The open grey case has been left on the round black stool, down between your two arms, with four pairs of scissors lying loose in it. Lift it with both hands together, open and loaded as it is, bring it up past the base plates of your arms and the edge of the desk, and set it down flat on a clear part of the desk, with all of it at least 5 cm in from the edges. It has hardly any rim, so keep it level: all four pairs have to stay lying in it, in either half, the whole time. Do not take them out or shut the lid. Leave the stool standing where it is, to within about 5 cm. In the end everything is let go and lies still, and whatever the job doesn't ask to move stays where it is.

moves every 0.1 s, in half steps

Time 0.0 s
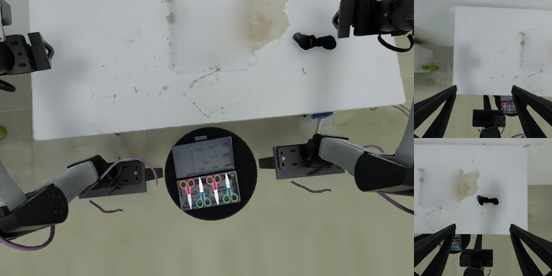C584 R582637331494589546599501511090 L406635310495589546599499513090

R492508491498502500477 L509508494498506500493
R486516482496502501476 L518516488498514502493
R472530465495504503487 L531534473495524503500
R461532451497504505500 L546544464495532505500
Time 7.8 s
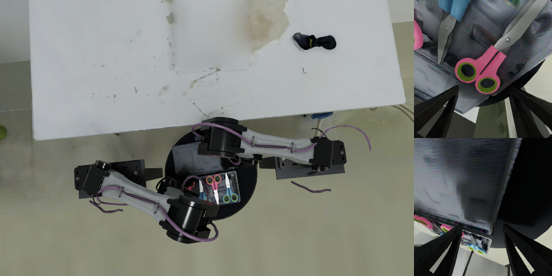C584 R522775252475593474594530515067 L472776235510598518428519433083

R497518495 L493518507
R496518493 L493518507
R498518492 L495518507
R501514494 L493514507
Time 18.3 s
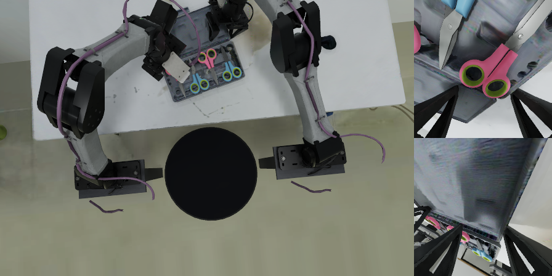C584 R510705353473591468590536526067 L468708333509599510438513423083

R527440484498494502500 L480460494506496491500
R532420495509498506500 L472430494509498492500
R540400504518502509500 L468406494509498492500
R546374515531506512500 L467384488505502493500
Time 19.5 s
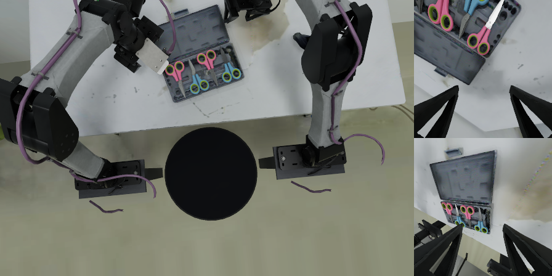C584 R520680355465593489589536529067 L457682331509599514439517422083

R509478502 L504480491
R509478502506500501500 L505480493
R509478502 L505480493501502494500
R509478502 L505480493501502494500
R508478500 L505480495
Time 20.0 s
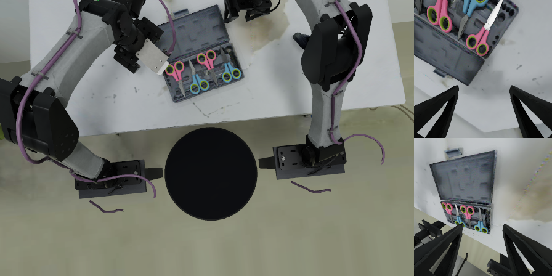C584 R520680355465593489589536529067 L457682331509599513439516422083

R508478500 L503480495
R508478500 L504480497
R508478500 L504480497
R508478500 L504480497
R508478500 L504480497
R504482499 L504480497
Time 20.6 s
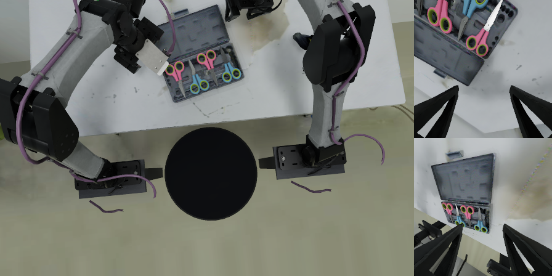C584 R521678356465593491589536529067 L457682330510599513439516422083

R502490500 L504480497
L502484500
L500490500
hold
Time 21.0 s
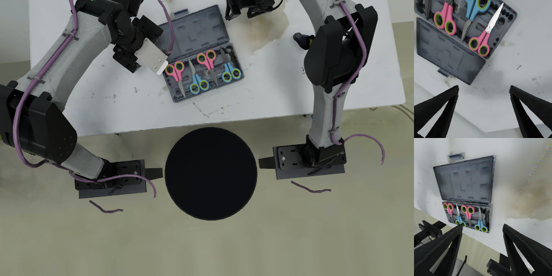C584 R521677356465593492589536529067 L457680330512598514439518423083

hold
hold
hold
hold
hold
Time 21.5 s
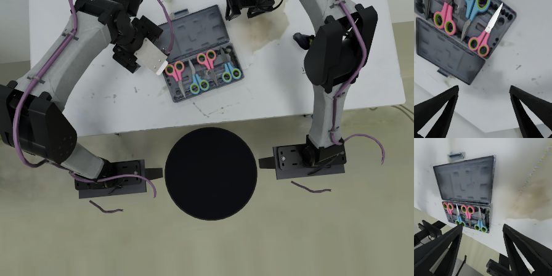C584 R521677356465593492588536530067 L457680330512598514439518423083

hold
hold
hold
hold
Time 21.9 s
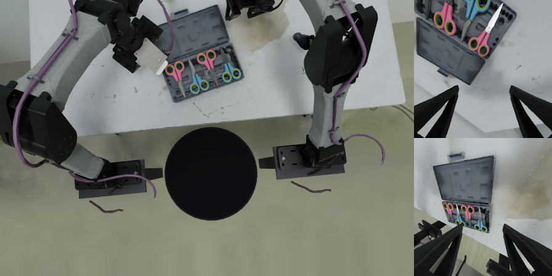C584 R521677356465593492588536530067 L457680330512598514439518423083

hold
hold
hold
hold
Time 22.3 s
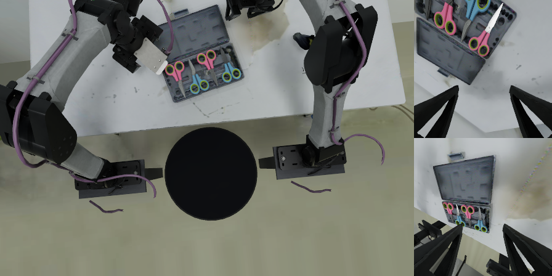C584 R521677356465593492588536530067 L457679330512598514439518423083

done
